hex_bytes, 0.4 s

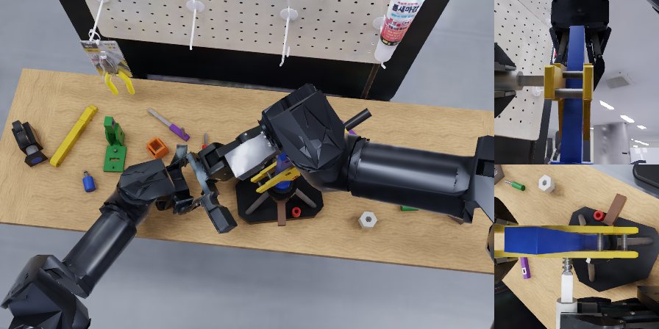R 126 837 357, 29 95 15, -45 0 89, 29. L 26 868 395, 81 -44 39, 40 90 19, 20. Camera 1164, 0 93 36, 100 0 0

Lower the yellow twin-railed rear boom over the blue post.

8008027FC800800800FFF8498047FA800800800FFF
